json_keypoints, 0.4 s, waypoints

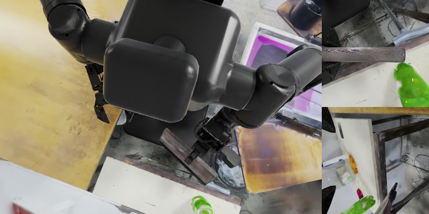R 151 -138 163, 66 47 -58, -32 88 35, 94. L 181 178 77, 47 -11 -88, 78 -41 47, 22. Camera 192 50 990, -20 -7 -98, -33 95 0
{"right": {"points": [72.0, -194.1, 233.0, 169.6, -188.0, 142.9, 133.3, -87.2, 183.0]}, "left": {"points": [124.8, 191.2, 181.9, 197.4, 169.8, 86.5, 164.6, 187.1, 66.9]}}

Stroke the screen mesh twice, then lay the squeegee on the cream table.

{"right": {"points": [72.1, -194.0, 233.0, 169.6, -188.1, 142.8, 133.2, -87.1, 182.9]}, "left": {"points": [230.6, 103.4, 160.0, 324.3, 82.4, 87.3, 311.2, 84.9, 72.4]}}
